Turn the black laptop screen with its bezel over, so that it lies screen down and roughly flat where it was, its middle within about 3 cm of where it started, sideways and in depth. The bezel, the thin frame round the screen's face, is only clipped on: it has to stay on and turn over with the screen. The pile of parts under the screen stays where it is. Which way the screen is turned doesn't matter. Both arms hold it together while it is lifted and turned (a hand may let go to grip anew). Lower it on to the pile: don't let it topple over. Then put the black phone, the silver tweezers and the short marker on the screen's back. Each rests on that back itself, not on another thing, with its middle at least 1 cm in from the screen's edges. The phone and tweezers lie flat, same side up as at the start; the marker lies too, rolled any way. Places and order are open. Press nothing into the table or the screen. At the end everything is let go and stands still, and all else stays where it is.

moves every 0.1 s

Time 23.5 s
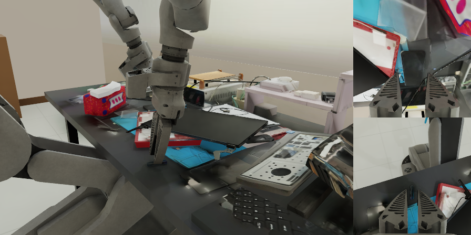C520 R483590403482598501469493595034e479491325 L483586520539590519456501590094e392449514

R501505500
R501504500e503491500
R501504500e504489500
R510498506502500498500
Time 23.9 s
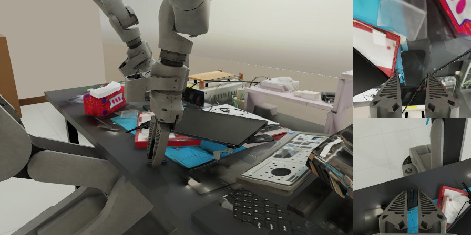C520 R482592402481598501467493594034e480490325 L483586520539590519456500590094e392449514

R507500503
R503502501
R502502500
R502502500e503492501
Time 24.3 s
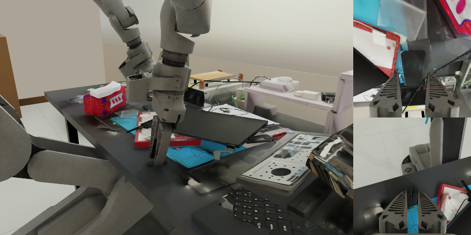C520 R482593402481598501468493594034e480489326 L483586520539590519456500590094e392449514

R502502500e504490501
R500500500500500500500
R500500500
hold
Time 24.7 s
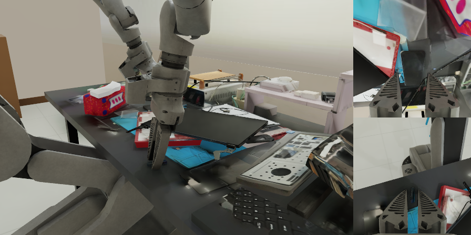C520 R482593402481598501468493594034e481487326 L483586520539590519456500590094e392449514

hold
L500502500
L500504500
L500506500
L500507499
L500507498
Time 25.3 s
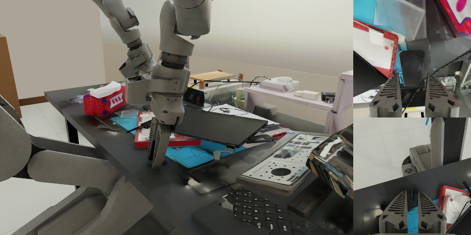C520 R482593402481598501468493594034e481487326 L483588520539590520456500590094e392450514

L500507498
L501507498
L502506498
L502505498
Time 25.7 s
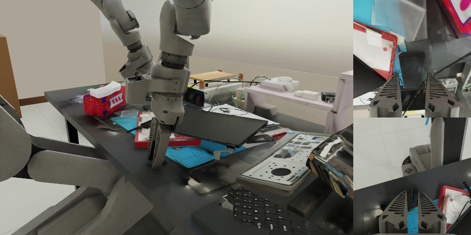C520 R482593402481598501468493594034e481487326 L483590521539590519456499590094e393451514

L501504498
L501504498
L501504498
L501504498
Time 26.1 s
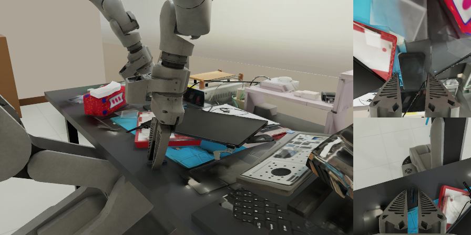C520 R482593402481598501468493594034e481487326 L483591521539590519456499590094e393452514

L501503498
L501503498
L502504498
L502504498
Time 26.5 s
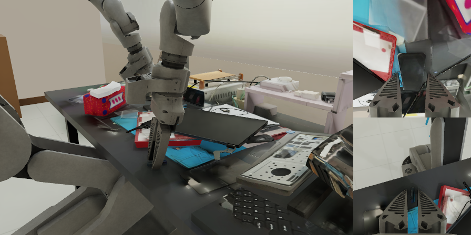C520 R482593402481598501468493594034e481487326 L483591521539590519456499590094e394452514

L501504498
L500500500
hold
hold
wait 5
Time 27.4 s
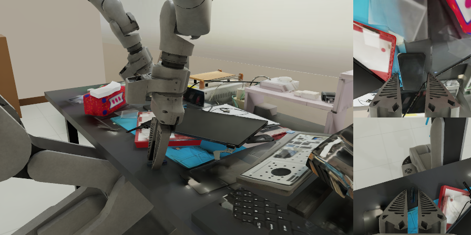C520 R482593402481598501468493594034e481487326 L483591521539590519456500590094e393452514

R500501500500500500473
R500501500500500500473
R500500501500500500492
hold
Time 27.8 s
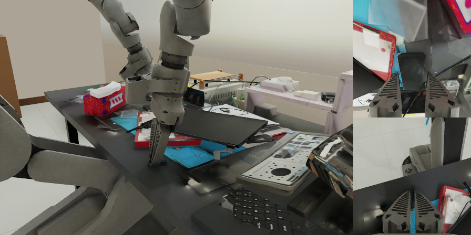C520 R482593402481598501468493594010e481487326 L483591521539590519456500590094e393452514

R503488503500503499500e503488499
R506476505500506499500e504482498
R521466517500516496500
R528468519498525495500
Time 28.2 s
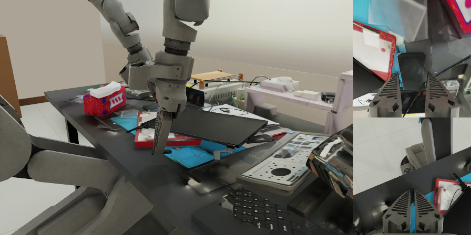C520 R486585405483599502484496599010e482482326 L483591521539590519456500590094e393452514

R531474522498529496500
R532480523499530496500
R533485523499530496500
R533488523499530496500e510488517
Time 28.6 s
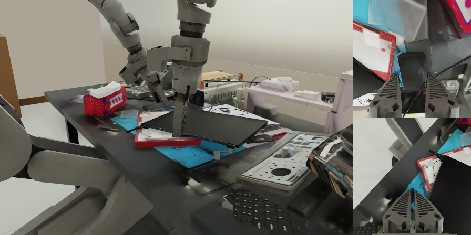C520 R498578414489599505528498596010e485480330 L483591521539590519456500590094e393452514

R534492524500530496500e511488520
R538489527501530495500
R534495525501531497500
R533498525502531498500
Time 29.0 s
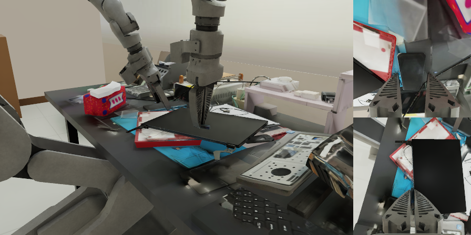C520 R512575424498600510567494574010e489478338 L483591521539590519456500590094e393452514

R529505521502530498500
R527508520502529498500e506504527
R520511515501525500500e504505524
R517510511501520499500
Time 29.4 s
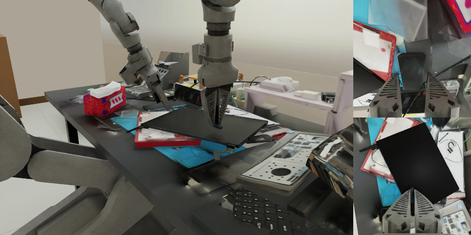C520 R523578432504599512590491542010e490480348 L483591521539590519456500590094e393452514

R509512508502513499500
R502515503501508500500
R500510501500503501500
R499504501
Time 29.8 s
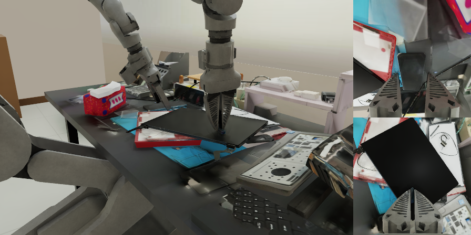C520 R525582433506599513594490533010e490483350 L483591521539590519456500590094e393452514

R498500502
R498500502
R498500502
R498500502
hold
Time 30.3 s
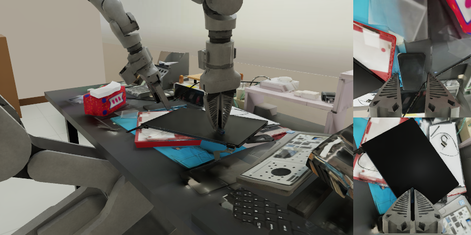C520 R525582434506599513594490533010e490483351 L483591521539590519456500590094e393452514

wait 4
R500501500
hold
R500502500
hold
R501501500
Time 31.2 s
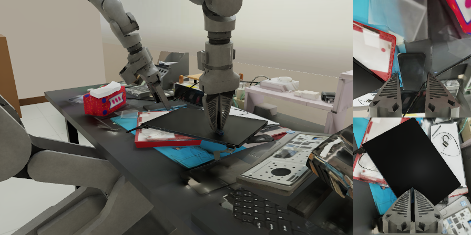C520 R524583434505599513594491533010e490484351 L483591521539590519456500590094e393452514

R502501501
R502501501
R501501500
R501501500
R501502500
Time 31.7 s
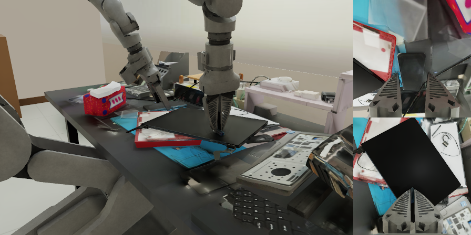C520 R524583434505599513594491533010e490484351 L483591521539590519456500590094e393452514

hold
R501501500
R501501500
R501502500
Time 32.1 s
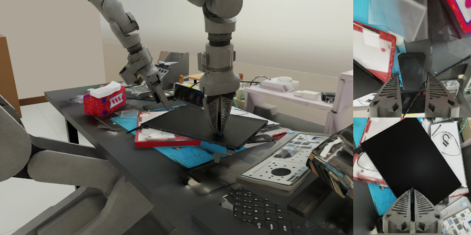C520 R524584434505599513594491533010e490484351 L483591521539590519456500590094e393452514

hold
R500501500
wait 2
R500499500
R500498500
R499497499
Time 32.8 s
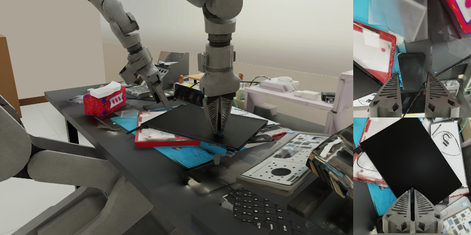C520 R524584434505599513594491533010e490484351 L483591521539590519456500590094e393452514

R499497499
R500497500
R501498500
R500498499
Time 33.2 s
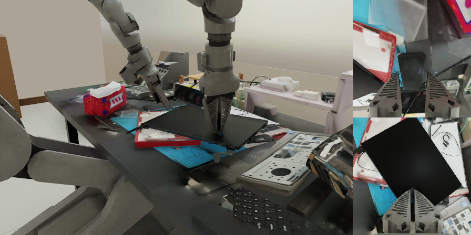C520 R524584434505599513594491534010e490484350 L483591521539590519456500590094e393452514

hold
hold
hold
hold
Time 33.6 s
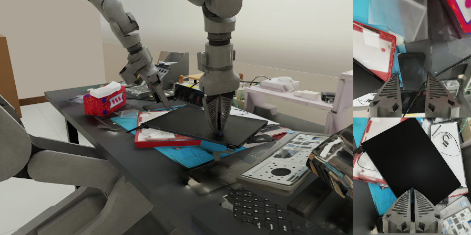C520 R524583434505599513594491533010e490484350 L483591521539590519456500590094e393452514

hold
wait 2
R500499500500500500517 L501499498501500500469
R500498500500500500517 L502498496501500500469
R500498500500500500511 L500499499501500501486
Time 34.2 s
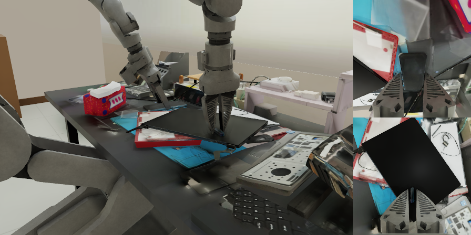C520 R524583433505599513594491533025e490483350 L484591520539590519456500590074e394452514

R500497501 L500499501500500501490
R500491501 L501488490499505502490
R500485500 L501477479499510503490
R506478491500504501500 L510469463499520503490
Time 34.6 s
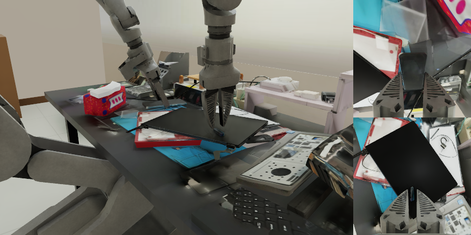C520 R524579433505599513594491533025e490481350 L484586514538591514466499594074e394447512

R511474481499507502500 L518467453498527503490
R516475471499511502500 L523473451498530503490
R519479463498514503500 L525480453499531502490
R516490468498513503500 L526488453498532500490
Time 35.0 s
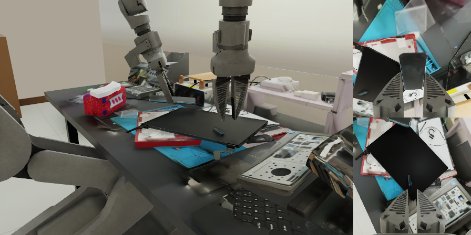C520 R530570421503599510598495518025e491477345 L493577495538592495510501599074e401441505

R513500476499510502500 L527493453498532499490
R505503487500505502500 L527500454498532497490
R501502495e501493498 L526505453497532496490e522518482
R499502500e501492500 L524511459496528495490
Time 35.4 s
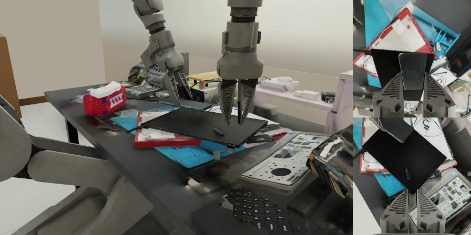C520 R532570416501600509599498511025e490476343 L504576478535590475554502584074e410444498

R504497503 L520516464496525494490
R501499502 L512519476497517495490
L507518485497509497490
L503511492498504499490
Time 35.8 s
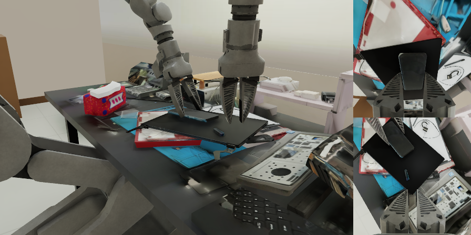C520 R533570417502600509599497511026e491474343 L508582471534587465571501571074e415453494

L501504495
L500501497
L501500497
L500500497
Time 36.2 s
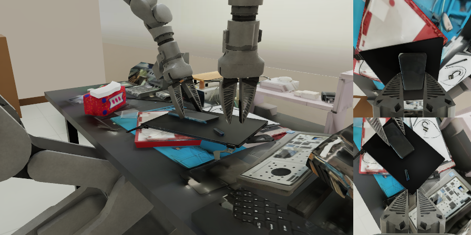C520 R533570417502600509599497511026e491474343 L509583471534587464571501570074e415454494

L500501498
hold
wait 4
L501500500
L501501500
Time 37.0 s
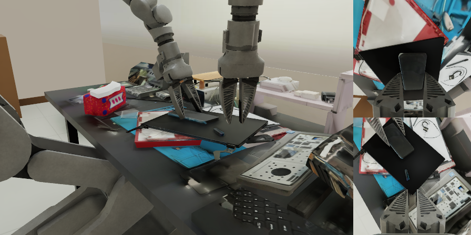C520 R533570417502600509599497511026e491474343 L509583471534587464571501570074e415454494

L500501499
L500502499
L500500500
hold
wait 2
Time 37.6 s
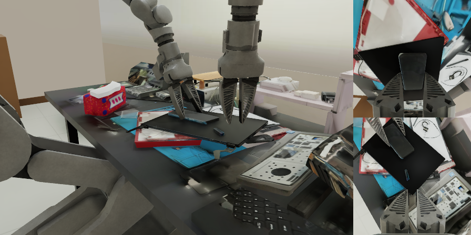C520 R533570417502600509599497511026e491474343 L509584470534587464571501570074e415454494

L500500500500500500516
L500500500500500500516
L500498501500500500512
L500496501
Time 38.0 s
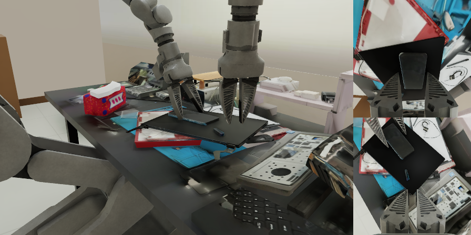C520 R533570417502600509599497511026e491474343 L509583470534587464572501570089e415453494

L498487508501496502500
L495479515501492505500
L491482537504483509480
L486489553506476513480
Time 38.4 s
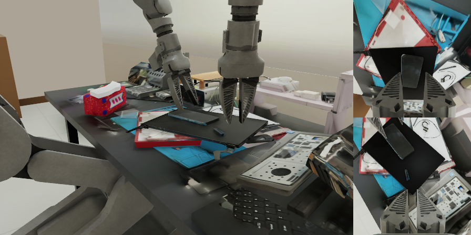C520 R533570417502600509599497511026e491474343 L505577479530591471558506581072e414448494

L483499561507473513471
L483506563507472512481
L482516558507472511471
L483524551507473510480
